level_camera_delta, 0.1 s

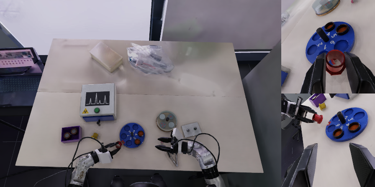R 89 897 173, -93 30 21, 34 50 80, 42. L -106 930 164, 81 33 49, 33 43 -84, 23. Camera 985, 0 90 43, 100 0 0

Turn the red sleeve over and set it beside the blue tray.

R492491500481494515501 L515491499523510503477
